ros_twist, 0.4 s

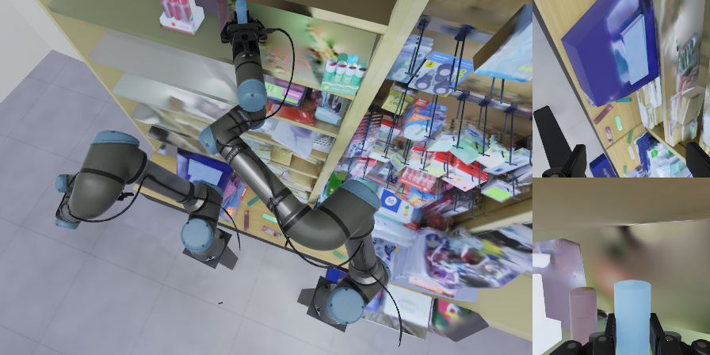R 601 358 1260, 86 51 0, 51 -86 0, 31. L 100 740 586, 48 -42 -77, 81 -12 57, 88. Camera -68 -25 1875, 34 15 -93, 41 -91 0

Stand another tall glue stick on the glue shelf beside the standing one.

right_twist: {linear: {x: 0.024, y: 0.017, z: -0.028}, angular: {x: 0.00, y: 0.00, z: 0.00}}
right_gripper: {position: 0.000}
left_twist: {linear: {x: 0.000, y: 0.000, z: 0.000}, angular: {x: 0.00, y: 0.00, z: 0.00}}
left_gripper: {position: 0.088}
